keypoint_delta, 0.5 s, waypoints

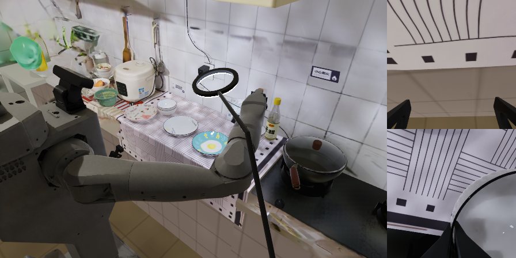R 280 724 1000, 5 99 14, 33 -14 93, 3. L -417 1055 1207, 49 48 72, 76 16 -63, 89. Base. Camera 838, 0 56 83, 100 0 0

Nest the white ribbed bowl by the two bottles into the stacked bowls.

R437475542500500507498501498 L500499501499502497500502499 B500500499
